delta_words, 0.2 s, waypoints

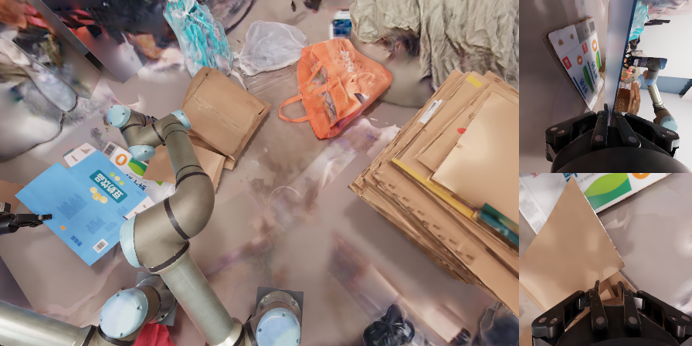R -465 1126 454, 17 97 17, -55 -5 83, 40. L -904 1065 92, 93 29 21, 27 -95 14, 6. Camera 1255, -6 97 24, 100 6 0

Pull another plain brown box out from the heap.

R left 55 down 6 near 27 tipaway 3 cw 21 tipleft 5 open 24 L tipaway 0 close 6
